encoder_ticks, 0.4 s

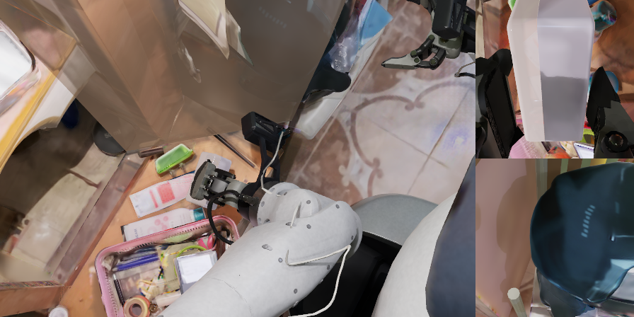R joints -145 -83 129 -131 -65 -37 -1, 251 -351 158, 93 25 -28, 27 -96 3, 121. L joints -15 -91 38 -109 29 46 -64, 376 -8 97, 66 0 -75, -74 -16 -65, 40. Camera 280 82 1078, 8 -15 -99, -88 -48 0
404,1102,3510,554,1313,1627,2042,121,1879,1012,2480,810,2382,2576,1315,40

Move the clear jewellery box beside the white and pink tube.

404,1102,3510,554,1313,1627,2042,121,2049,858,2549,961,2623,2700,1083,28
